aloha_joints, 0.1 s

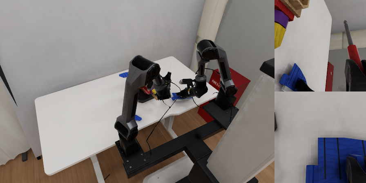R joints 62 121 -13 57 -49 28, 210 -193 38, 65 -5 -76, -25 -96 -14, 8. L joints -73 106 -37 -45 -51 -55, 236 -56 200, 73 -58 -37, 14 -40 91, 11. Camera -392 449 840, 66 -33 -68, -45 -89 0
[-1.270, 1.858, -0.654, -0.793, -0.887, -0.959, 0.11, 1.075, 2.104, -0.232, 0.987, -0.857, 0.487, 0.08]

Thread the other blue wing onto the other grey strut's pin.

[-1.401, 1.890, -0.573, -1.080, -1.056, -0.732, 0.00, 1.075, 2.104, -0.232, 0.987, -0.857, 0.487, 0.00]
